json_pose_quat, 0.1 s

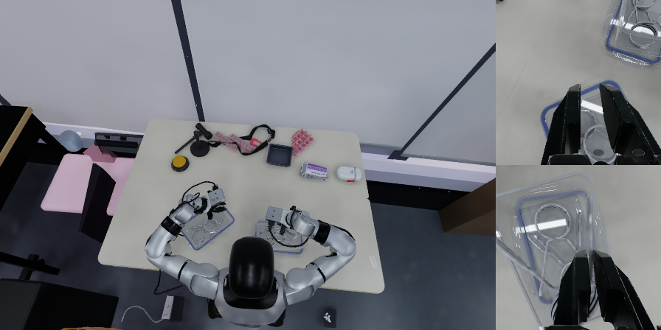R 250 -97 126, 18 33 -93, 97 -18 13, 6. L 294 122 145, 23 -66 -71, -94 -33 0, 17. Camera -98 10 1175, 49 3 -87, 6 -100 1
{"right": {"position": [0.250, -0.097, 0.126], "rotation": [0.069, -0.748, -0.635, -0.180], "gripper": 0.006}, "left": {"position": [0.294, 0.122, 0.145], "rotation": [0.220, 0.755, -0.535, 0.311], "gripper": 0.017}}

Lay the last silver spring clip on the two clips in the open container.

{"right": {"position": [0.249, -0.094, 0.126], "rotation": [0.073, -0.748, -0.634, -0.182], "gripper": 0.000}, "left": {"gripper": 0.018}}
